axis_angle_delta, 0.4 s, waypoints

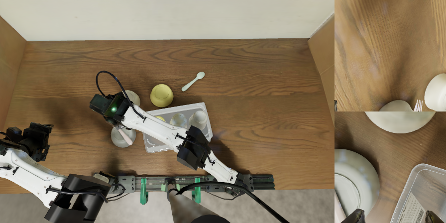R 269 170 139, 26 3 -97, 46 -88 10, 41. L 175 448 214, 51 2 -86, 83 -29 48, 78. Camera 33 15 910, 32 0 -95, -1 -100 0

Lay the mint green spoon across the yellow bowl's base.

right position: 5.8 -5.4 0.4; rotation: -0.02 -0.14 -0.99 15.9; gripper: 4.2
left position: 0.0 0.0 0.0; gripper: 8.0
